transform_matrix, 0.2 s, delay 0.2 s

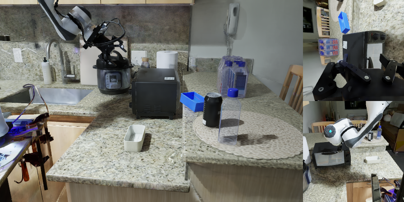R 513 373 301, 72 -34 -61, -61 10 -78, 85. Camera 516 -901 512, 12 94 -33, 99 -12 0
matrix: -0.324 -0.612 0.721 0.513 -0.937 0.100 -0.335 0.373 0.133 -0.784 -0.606 0.301; gripper: 0.085

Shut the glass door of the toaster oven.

matrix: -0.328 -0.609 0.722 0.514 -0.936 0.106 -0.335 0.373 0.128 -0.786 -0.605 0.300; gripper: 0.086
